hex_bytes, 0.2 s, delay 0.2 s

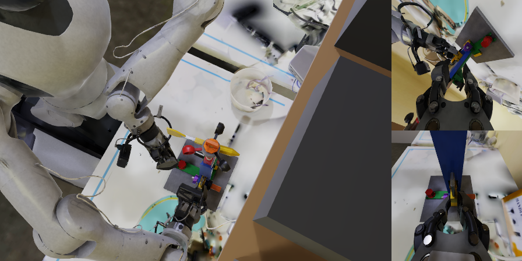R 14 1101 149, 39 37 84, 91 1 -42, 14. L -74 1024 214, 46 72 -52, 0 59 81, 27. Camera 1199, 0 96 29, 100 0 0

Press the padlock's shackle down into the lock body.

8008057F7800800800FFF800800800800800800C44
